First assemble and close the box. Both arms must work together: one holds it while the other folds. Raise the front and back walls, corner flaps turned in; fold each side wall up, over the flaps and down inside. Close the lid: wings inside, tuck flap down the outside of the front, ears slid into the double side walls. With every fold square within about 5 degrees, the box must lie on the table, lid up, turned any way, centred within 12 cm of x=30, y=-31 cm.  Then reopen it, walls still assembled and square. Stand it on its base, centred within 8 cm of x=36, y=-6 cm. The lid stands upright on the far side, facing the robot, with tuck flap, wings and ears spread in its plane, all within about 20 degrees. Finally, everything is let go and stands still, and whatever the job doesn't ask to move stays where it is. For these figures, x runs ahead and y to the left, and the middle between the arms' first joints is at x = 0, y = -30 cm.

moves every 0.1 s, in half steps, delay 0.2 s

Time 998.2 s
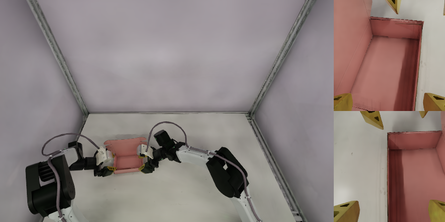C547 R463700350415552489489503599059 L434699352576556532533509406059

L521504470482500479500
L521504470482500479500
L521504470482500479500
L521504470482500479500
L521504470482500479500
L519504471483500480500
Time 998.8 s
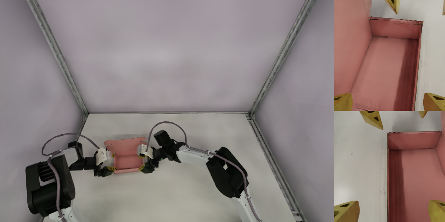C547 R463700350415552489489503599059 L434699352576556532533509406059

L514504474485500484500
L512502478488500489500
L510502482490500492500
L508502483491500494500
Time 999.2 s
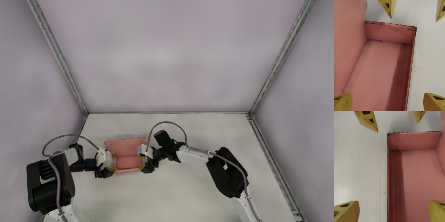C547 R463700351415552489489503599059 L435700351580552530533503406059

L508502483491500494500
L508502483490500495500
L508502483490500495500
L508504483490500495500
L507504486491500497500
